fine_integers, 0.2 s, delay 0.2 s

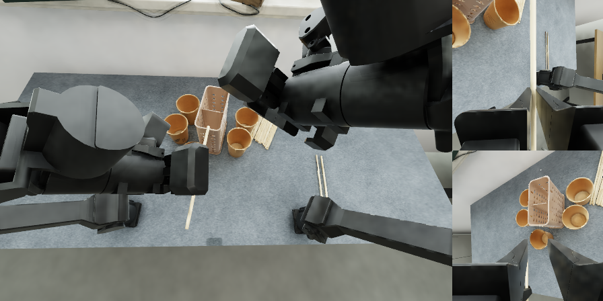R 151 -51 325, 48 47 -75, -9 -82 -57, 21. L 57 41 236, 17 -66 -73, -9 -75 66, 3. Camera -27 -2 546, 41 -3 -91, 4 -100 5
15139,-5056,32483,-24889,3046,-5966,2147,5651,4085,23552,24002,-233,2506,299

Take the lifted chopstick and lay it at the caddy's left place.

15107,-4995,32507,-24878,3046,-5940,2128,6734,4186,23075,24229,-266,2906,0
